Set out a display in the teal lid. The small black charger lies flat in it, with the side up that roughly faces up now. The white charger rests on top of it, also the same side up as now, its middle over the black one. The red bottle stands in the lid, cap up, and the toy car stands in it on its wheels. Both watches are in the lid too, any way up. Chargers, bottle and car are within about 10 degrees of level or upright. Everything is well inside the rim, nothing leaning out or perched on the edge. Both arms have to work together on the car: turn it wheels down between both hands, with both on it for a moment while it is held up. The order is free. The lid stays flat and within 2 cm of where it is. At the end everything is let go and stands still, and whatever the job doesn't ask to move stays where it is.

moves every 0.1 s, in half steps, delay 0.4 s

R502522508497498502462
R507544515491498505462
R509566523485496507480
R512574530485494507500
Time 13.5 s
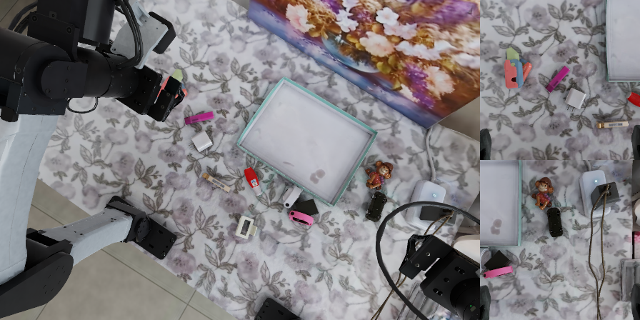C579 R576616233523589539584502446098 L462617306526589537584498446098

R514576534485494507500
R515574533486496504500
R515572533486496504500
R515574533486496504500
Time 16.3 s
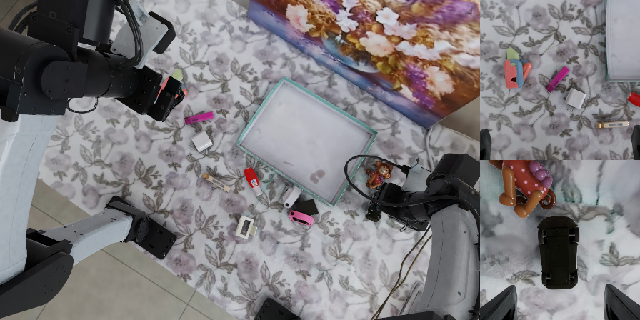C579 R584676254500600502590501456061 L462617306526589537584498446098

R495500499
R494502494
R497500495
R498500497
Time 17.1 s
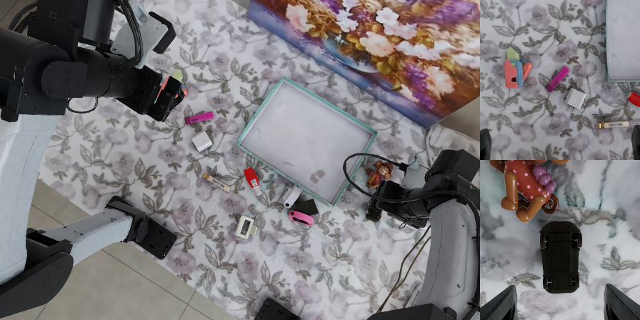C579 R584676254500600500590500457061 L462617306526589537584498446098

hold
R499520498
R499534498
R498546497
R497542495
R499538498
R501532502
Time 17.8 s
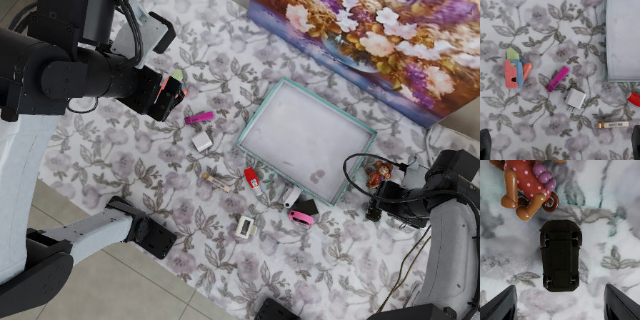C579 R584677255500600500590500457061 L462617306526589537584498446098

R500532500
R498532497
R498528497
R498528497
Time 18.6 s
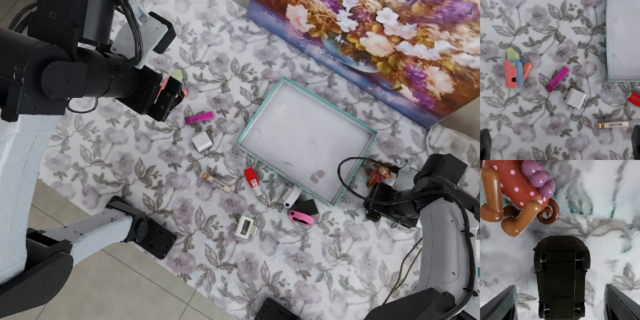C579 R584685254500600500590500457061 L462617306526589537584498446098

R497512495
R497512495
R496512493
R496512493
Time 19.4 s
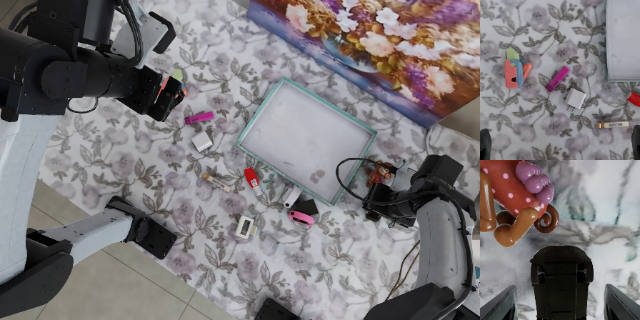C579 R584688254500600500590500457061 L462617306526589537584498446098

hold
hold
hold
R500498500500500500460
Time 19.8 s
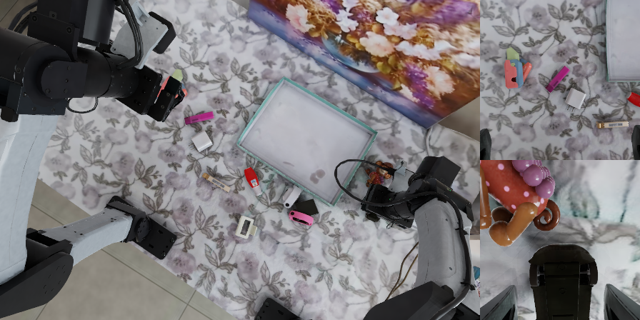C579 R584689254500600500590500457061 L462617306526589537584498446098

R500498500500500500460
R500498500500500500460
R500498500500500500466
R500498500500500500466
R500498500500500500466
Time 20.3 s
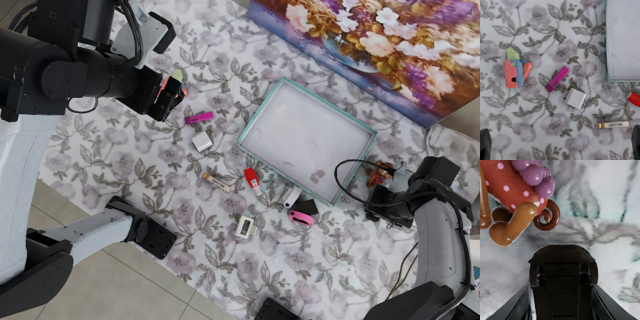C579 R584689254500600500590500457038 L462617306526589537584498446098

R495476503505500504490 L524506504492498491500
R491452508509500506490 L545514508484494482500
R476438519521500515490 L570520511476492472500
R467424534536502520490 L583520513470488467500
R458418547548502525490 L590516509468486463500
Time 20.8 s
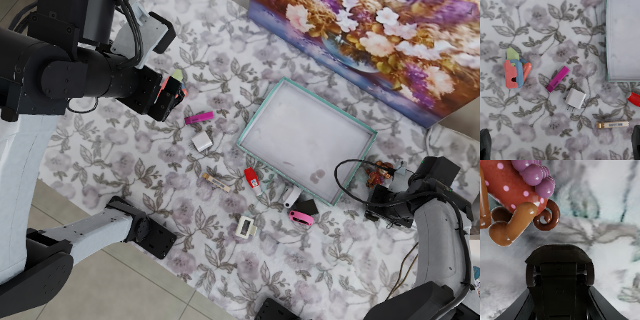C579 R584689254500600500590500457035 L462617306526589537584498446098

R453422550551500530490 L592512505465486462500
R449434547551500534490 L593506502463484462500
R448442546552500536490 L593504499461484463500
R447440548554500535490 L593504495460484466500
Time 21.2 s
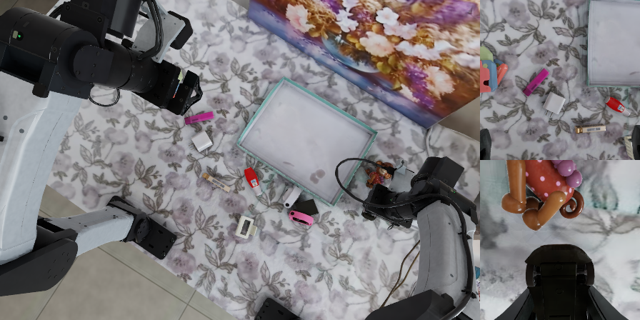C579 R579682257492599509590511458035 L472623308535590524585481451098

R448432553557500533490 L591504492459484467500
R451426558559500532490 L590504490455484469500
R452424560559502532490 L589504488454484470500
R454422559560502534490 L588504486451484474500
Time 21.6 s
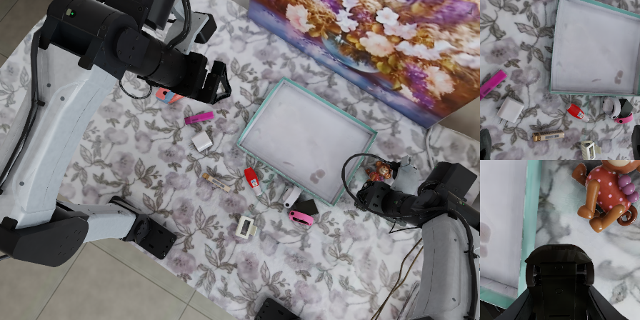C579 R573677261478594526587531461035 L484626308546588512584462461098

R455420558559502535490 L586502483450486476500
R454418559561502535490 L584502480450486479500
R454414559561502535490 L580502477448486480500
R454412556563500534490 L578502474447486483500
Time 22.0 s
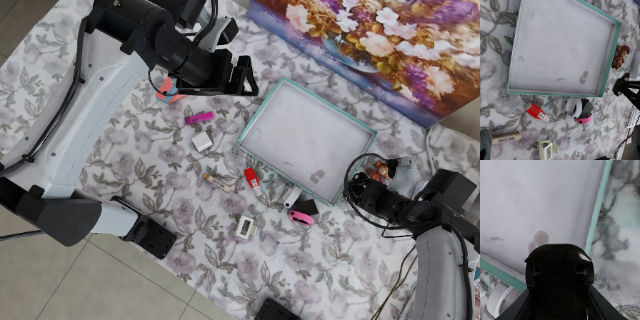C579 R563671267463580548579554471035 L498630306557582494580443480098

R454406559564498531490 L576502475446488484500
R452402560565496530490 L575500473445488487500
R451398558565496530490 L571502471443490488500
R453394557567496529490 L567502468443490490500
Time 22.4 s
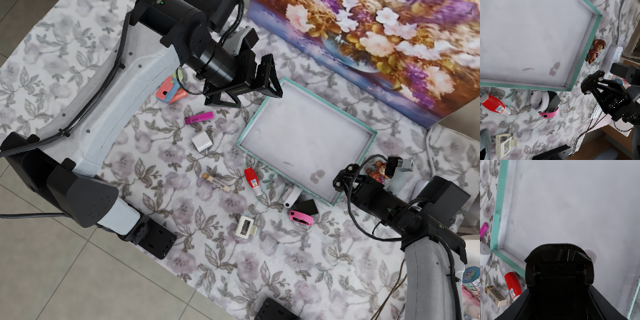C579 R558667271454563562569570480035 L508633304562576481577436497098

R458390554566496528490 L563500469444492492500
R472398543558496518490 L546494476458494493500
R477406535553494514490 L541492479461494493500
R477420528546496514490 L536490478463494497500
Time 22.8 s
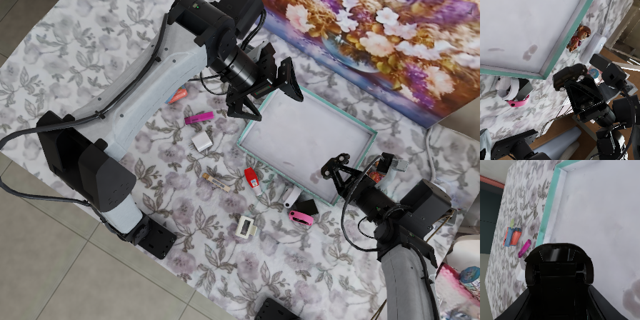C579 R550663278448540575556583495035 L519637301567566466574435518098

R474428523541494513490 L536496478463496497500
R479434515536496509490 L531498481468498498500
R486442508529496501490 L526496484471498499500
R494452501522498498490 L522492486474498499500
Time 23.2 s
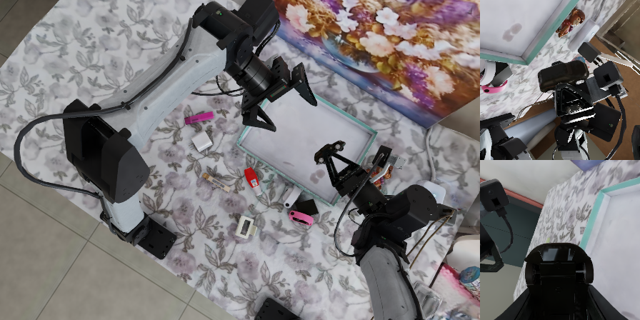C579 R545654285445515582544589513035 L526638297569557456571439534098

R496464500517498497490 L521492485476498498500
R496472500514498496490 L521494485476500498500
R496478500511498495490 L520496483476500498500
R497484499510498497490 L519498486477500500500
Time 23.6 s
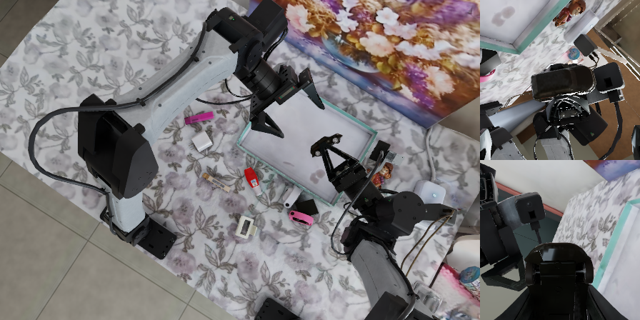C579 R543650287444504583539589522035 L530640296570552450571444542098

R497488499506498499490 L514494489481500500500
R497494499 L509492492486500499500
L506490494487500498500
L506490494489500497500
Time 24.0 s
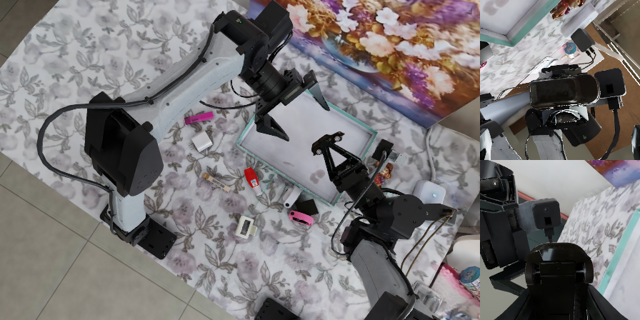C579 R542647287444501583540588526035 L532640294570548447571446545098

L506492494490500499500
L504492495490500499500
L503494493493500500500
L501496495493500500500
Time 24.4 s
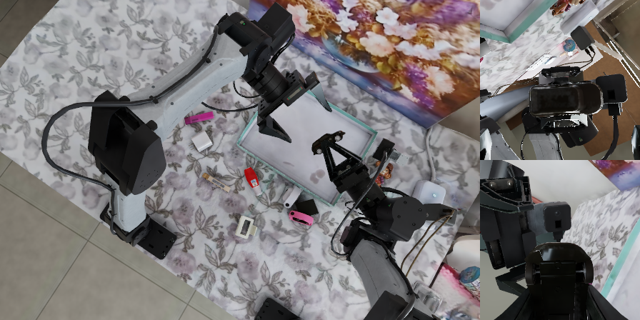C579 R542646287443500582540587528035 L533640294570547446571448547098

L499498494
L498500497
hold
hold
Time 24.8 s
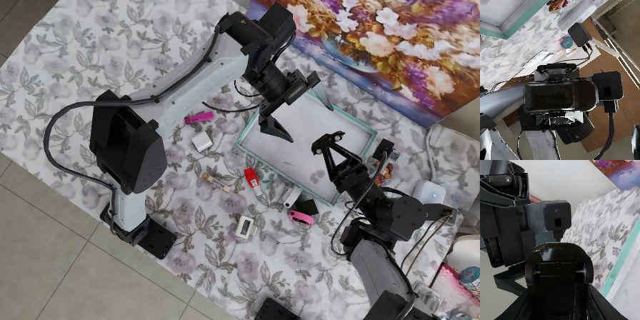C579 R542646287443500582540587528035 L534639294571544445570448549098

hold
hold
L514512489
L530520480499502503500
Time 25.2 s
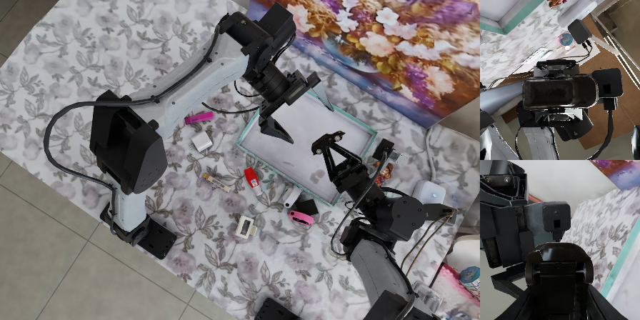C579 R542646287443500582540587528035 L534639293571543444570449550098

L528520481
L529520482
L526524489
L526526489
L523520491
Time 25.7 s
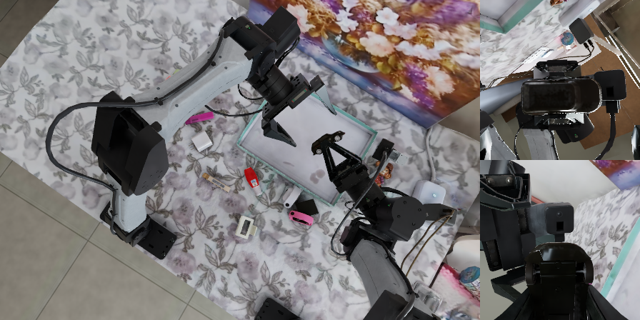C579 R542646287443500582540587528035 L537640290569543442572450549098

L520516495
L515514498
L513512499504496500500
L512512497504496500500
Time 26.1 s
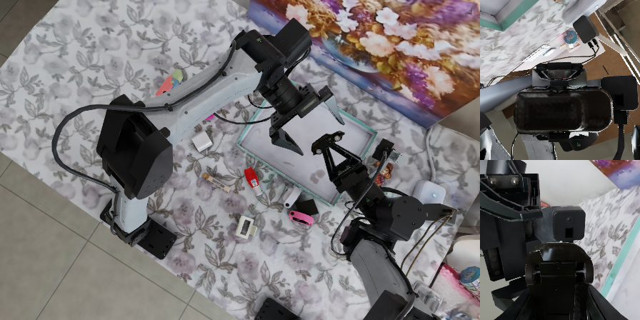C579 R542646287443500582540587528035 L540642287569543441572452550098

L512510497507498500500
L514508496507498500500
L510506501509498499500
L505506504507496500500
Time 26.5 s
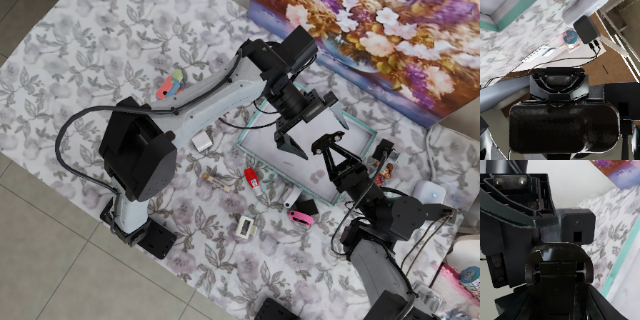C579 R542646287443500582540587528035 L542644285569542441572453550098

L501508506507496500500
L500506507507496500500
L500504507507498500500
L500502507507498500500
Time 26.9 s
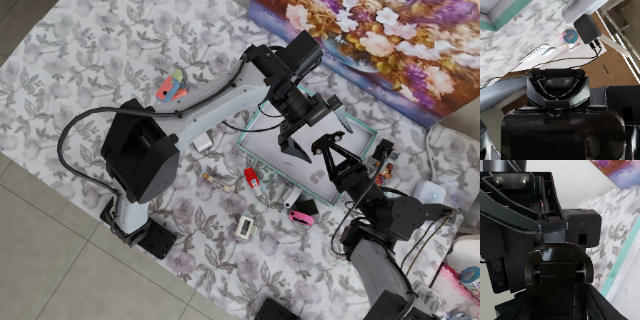C579 R542646287443500582540587528035 L544645284569542441572453550098

L499502505507498500500
L498500504
hold
L498492501
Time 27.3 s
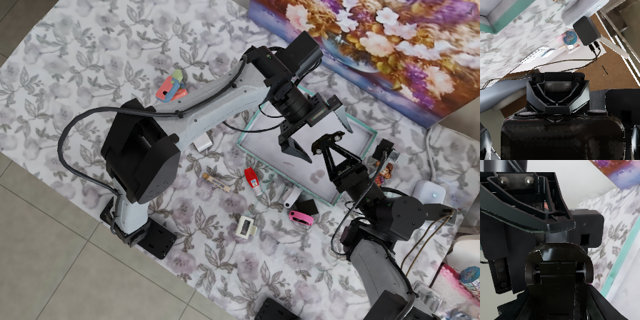C579 R542646287443500582540587528035 L545646284569543441572453551098

L500488500
L500488500
L500488500
L500490500
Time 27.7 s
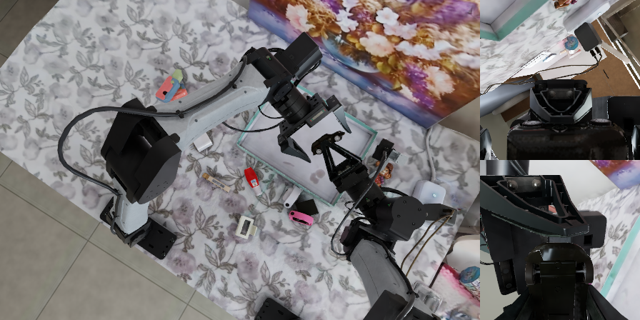C579 R542646287443500582540587528035 L544647285569544442572453550098

L500494500
hold
hold
hold
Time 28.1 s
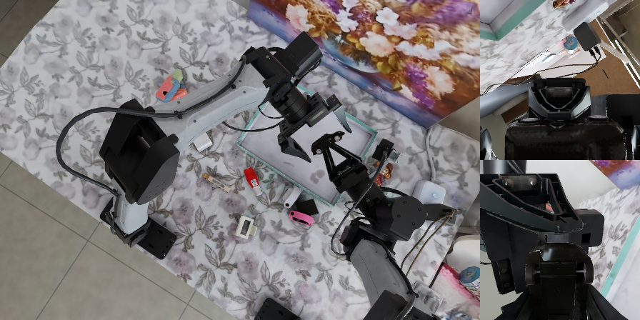C579 R542646287443500582540587528035 L544646285569544443572452550098

L500498500499500498460
L500498500499500498460
L500498500500500500460
L499500498500500500460
L499498498500500500460
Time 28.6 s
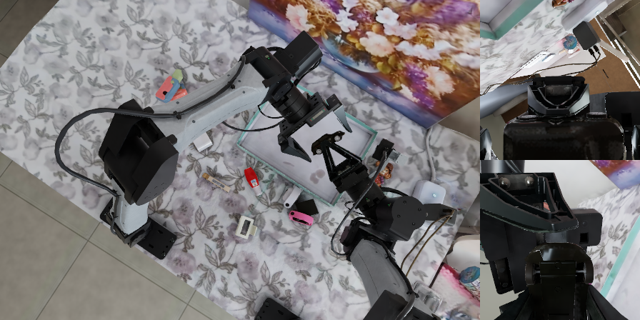C579 R542646287443500582540587528035 L544646285569544443572452550080

L500500500500500500460
hold
hold
hold
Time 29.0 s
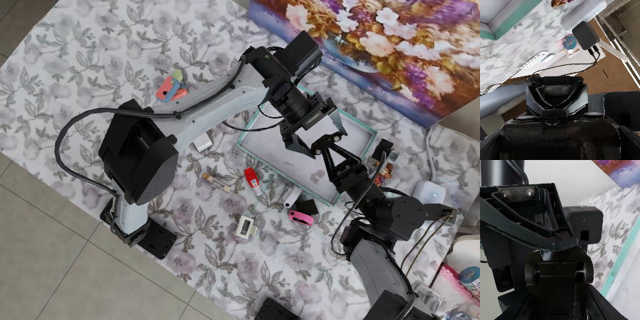C579 R542646287442500582540587528035 L544646285569544443572451550076

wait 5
R503498501500502500524
R501498502500502500524
R500498500500500500522
hold
hold
hold
hold
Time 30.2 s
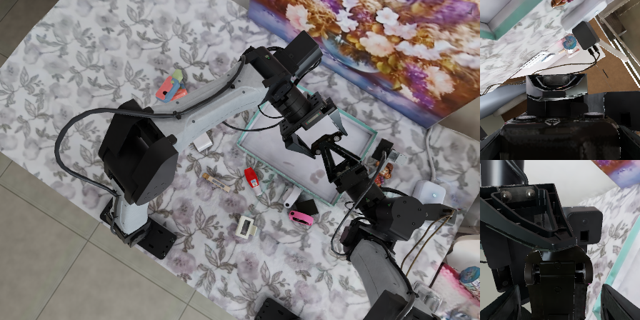C579 R542646287443500582540587528057 L544646285569544443572451550076

R515500482
R527500463
R543498448498504497500
R555488441499506494500
R561474451495512489500 L498512501514504503490
R564474463492516486500 L497524502529510508490
R568480473484520486500 L497534502541514513490
R574482483482524485500 L499538503548518513490
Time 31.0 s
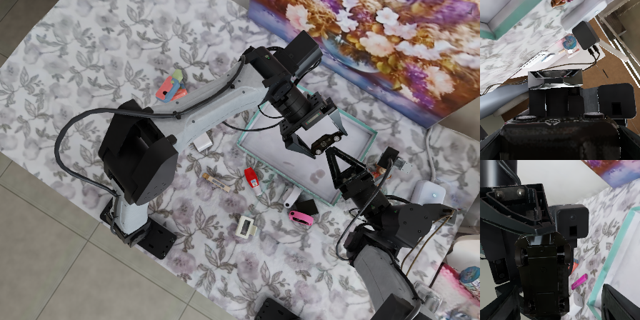C579 R547648283445501584540588525058 L544646285569544443572451550076

R579482487480528486500 L497550507552518515490
R581486486477530486500 L494560509551518518490
R582488485476532487500 L494564513552518520490
R584484484477532486500 L495560515554518519490
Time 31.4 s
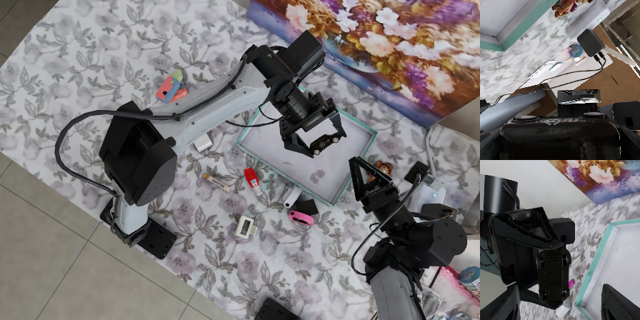C579 R559642277455508589550585517058 L544647285566554448575446539076

R583482482477534486500 L498558515555518518490
R582480481479534485500 L496558516555518518490
R584476480479534485500 L495558519555518518490
R585472479481534484500 L494558520557518517490
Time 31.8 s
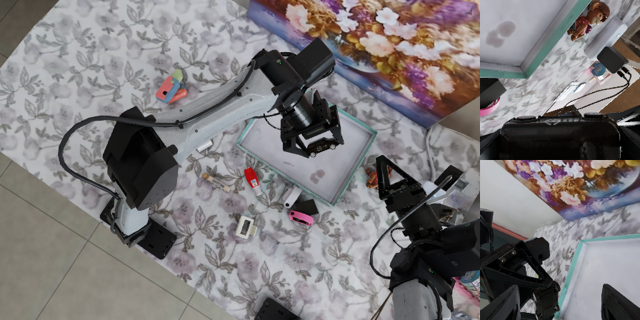C579 R571639276471520594558581500058 L543653284557570457581445519076

R586468480482534483500 L492556521557518517490
R585470479482534483500 L494548520559518516490
R579472480483532484500 L496540524560518515490
R575476480483530487500 L498534527561518512490
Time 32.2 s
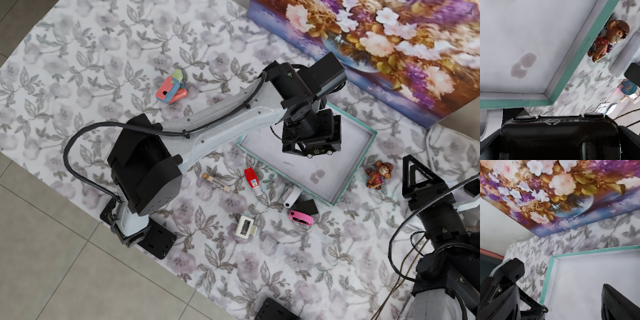C579 R584636274489531594563576482058 L543661285548583471586449499076

R554486486488522491500 L499534529561518512490
R533496489491514496500 L499536529559516513490
R518504491496508500500 L500536531562516514490
R515502493 L500534531562516514490
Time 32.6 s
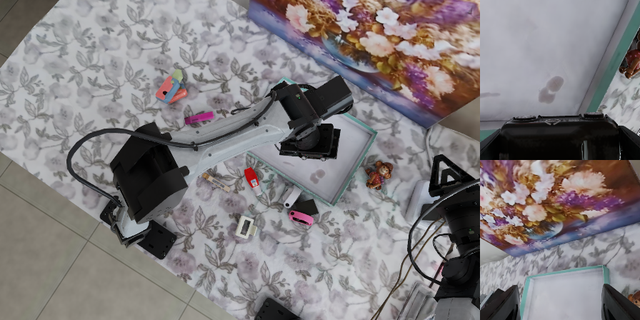C579 R594632272504538592566569469058 L542667284540591486589458481076

R514498496 L501532532561516512490
R511498495 L502530534563516511490
R510496497 L503532536562516509490
R506494499 L505532535557514510490
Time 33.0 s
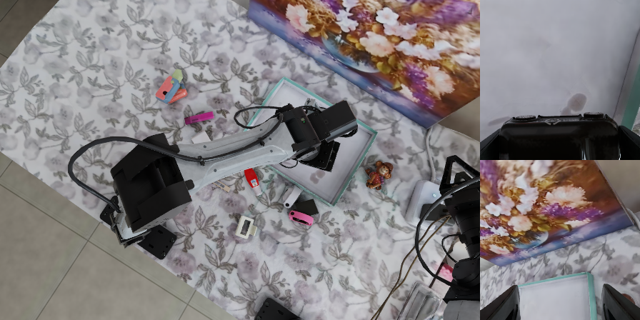C579 R598631271512542590565565461058 L541675285532594507588473462076

R503492501 L506524534548512506490
R501494502 L508520533537506503490
R501496502 L506524529527504502490
L505526523521502504490
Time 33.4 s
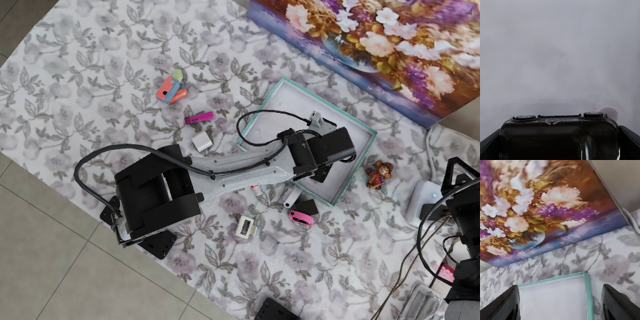C579 R599632270513542590564565460058 L540682285528592527585489449076

L503532517516500504490
L501534513513500506490
L497540511510500508490
L495546510508500509490
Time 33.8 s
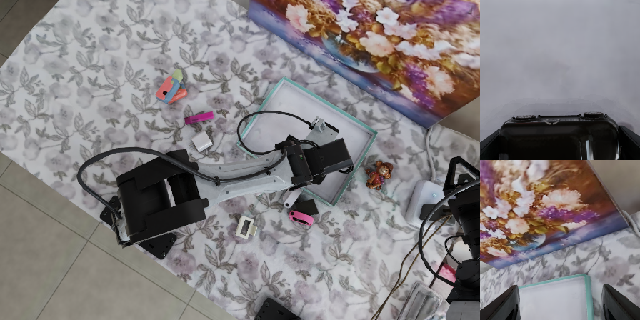C579 R599631270513542590565565461058 L541683288530588536584494445076

L494548509508500509490
L491544508508500509490
L494536509508500509490
L494532509508500509490
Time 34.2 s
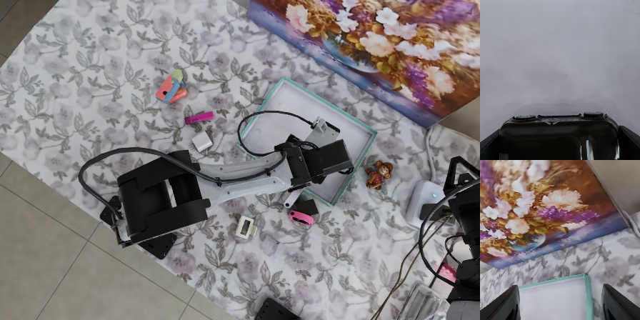C579 R599631270513542590565565460058 L542684288532587538583494445076

L495530510508500509490
L494530509508500509490
L494526506507500508490
L496514505505500504490
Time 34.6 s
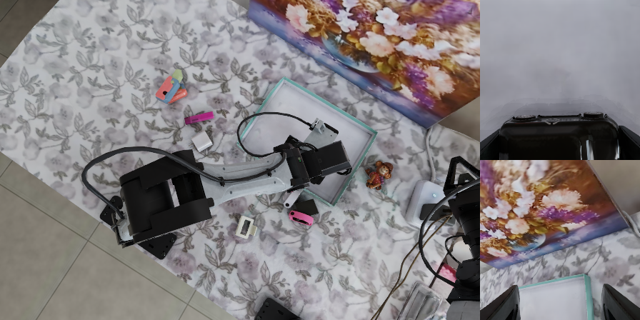C579 R599631270513542590565565460058 L542686288531587538583494445076

L499504503
hold
hold
hold
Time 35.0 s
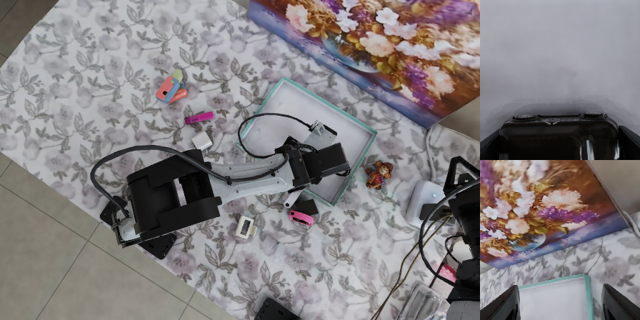C579 R599631270513542590565565461058 L541689289528587541583499445076

hold
hold
hold
L499502498498500501522
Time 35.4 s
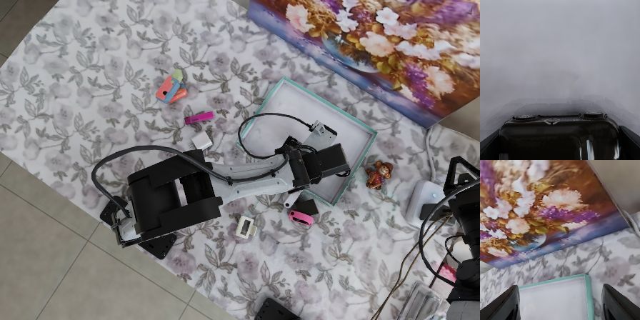C579 R599631270513542590565565461058 L541689290529586542584499445076

L499502498498500501522
L499500498498500501520
hold
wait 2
L495478491
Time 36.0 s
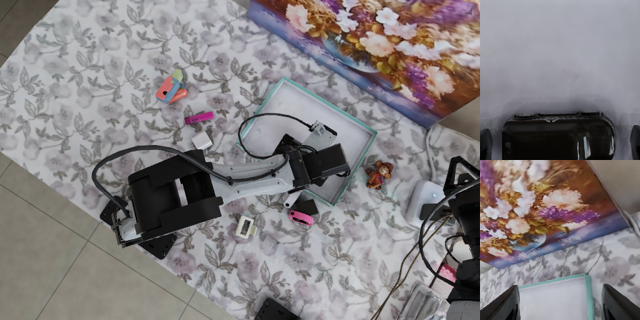C579 R599631270513542590565565461058 L541689290528586542584499445097

L491456485
L484436470498500497500
L483414457498500489500
L478408445496500482460
L470422436492500479460
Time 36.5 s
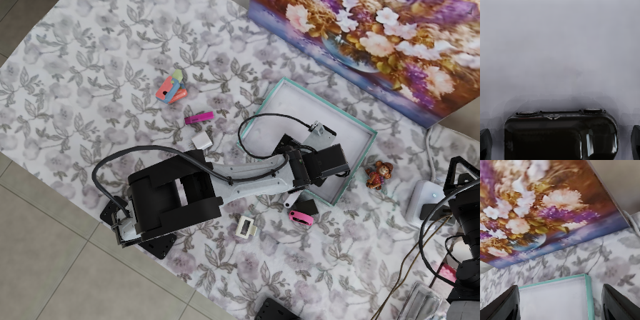C579 R599631270513542590565565461058 L540690289526588541583501445097

L464442433489500481466
L466452429486500481487
L470452427485500479493
L473450430486498478500
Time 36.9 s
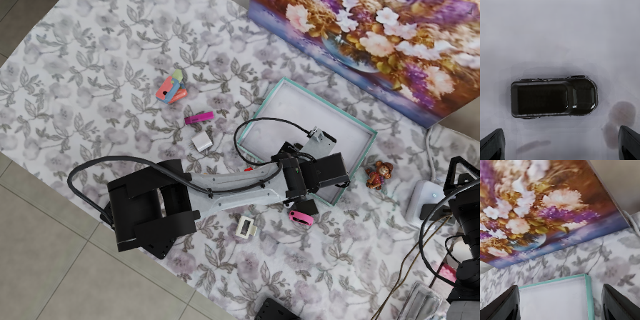C579 R599631270513542590565565461058 L537680281531587539582497443058

L483458449489498481500
L485464456489496481500
L483474461490496483500
L482476459490498483500
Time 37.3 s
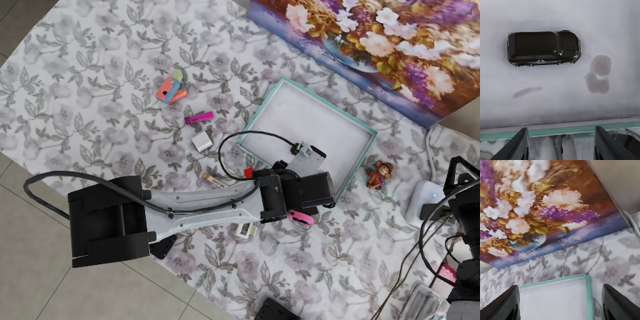C579 R599631270513542590565565461058 L530675270537587534581489442046

L490470464491500482500
L498474473491498482500
L501482478492498484500
L502490480493498485500
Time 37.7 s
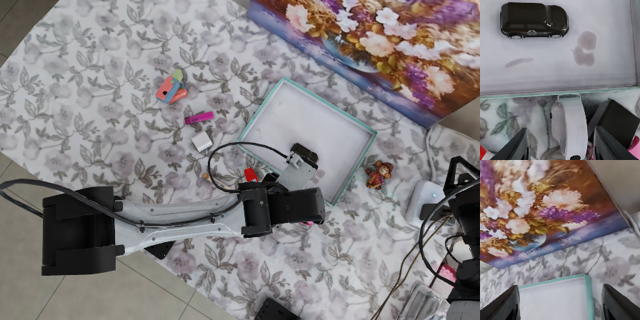C579 R599631270513542590565565461058 L527674263540586531580483443046

L501492483493500485500
L504488484495500484500
L504486484494500483500
L508482486496500482500
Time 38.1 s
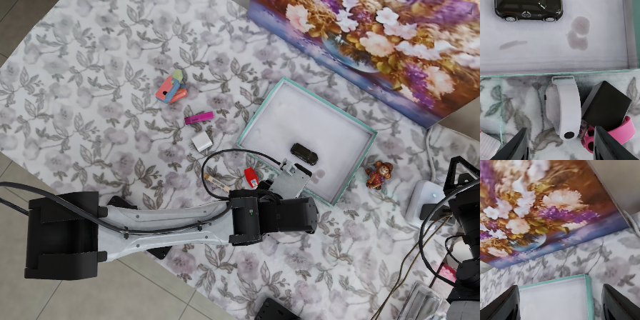C579 R599631270513542590565565461058 L525674260542586529580480443046

L510478489495498484500
L513476494496498486500
L513474494497498488500
L511474495497500488500
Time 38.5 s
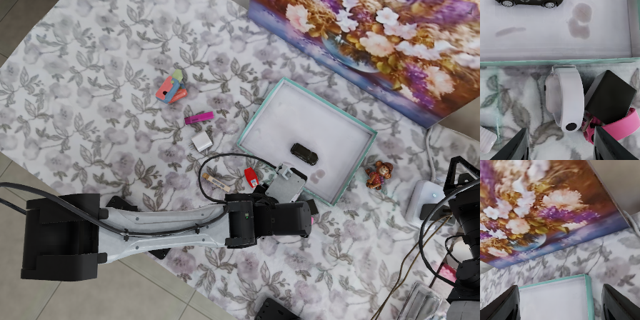C579 R599631270513542590565565461058 L524676258544586527579478443046

L511474495497500488500
L510478497498500489500
L506486499499500494500
L502496499
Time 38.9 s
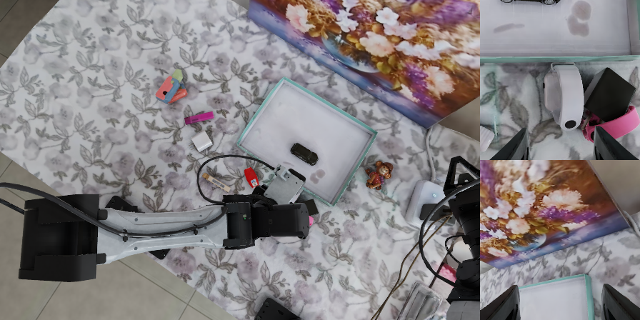C579 R599631270513542590565565461058 L524676257544585527579477444046

hold
hold
L508518505
L515532510500502500500
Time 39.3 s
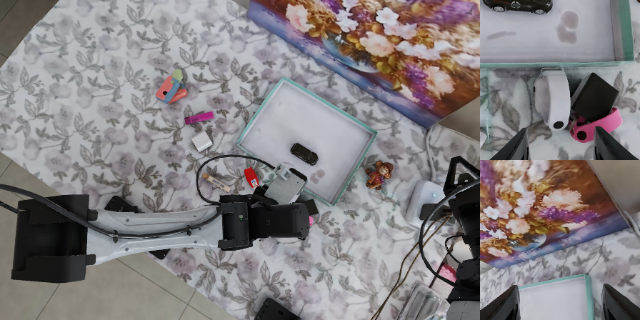C579 R599631270513542590565565461058 L525673257549583526578472444046

L518542515
L512542512
L508540514
L510532513
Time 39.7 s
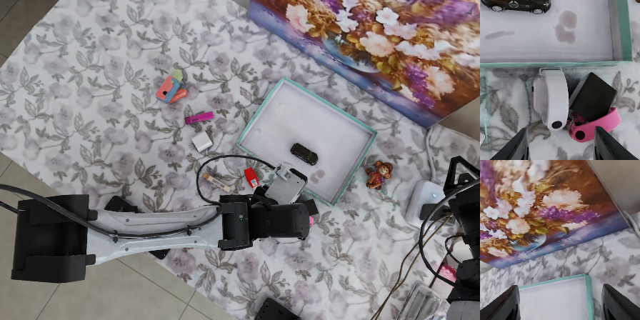C579 R599631270513542590565565461058 L526673257550583526578471444046

L508534514
L507536515503502505500
L504534514503502505500
L504534514503502505500
